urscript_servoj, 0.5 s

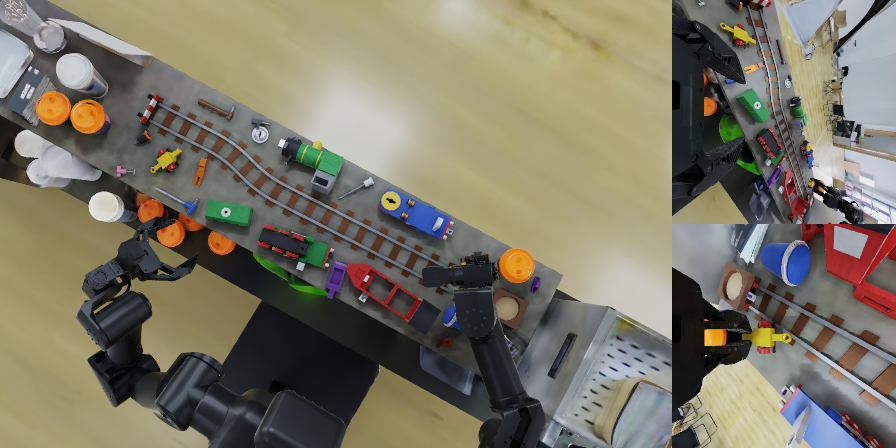R joints -90 -39 93 -87 23 13 86, 587 -236 54, 24 -27 -93, 79 61 3, 12. L joints 25 25 71 -151 -5 76 -95, 264 442 148, 74 -31 -60, -37 -93 3, 95. Camera 389 102 1438, 6 4 -100, 52 -85 0
servoj([-1.5769, -0.6799, 1.6255, -1.5272, 0.3943, 0.2343, 1.4936]) # right
rq_move(223) # right
servoj([0.4289, 0.4369, 1.2385, -2.6440, -0.0802, 1.3199, -1.6602]) # left
rq_move(0) # left

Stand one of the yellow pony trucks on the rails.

servoj([-1.5454, -0.7203, 1.6003, -1.6552, 0.3810, 0.5797, 1.6138]) # right
rq_move(255) # right
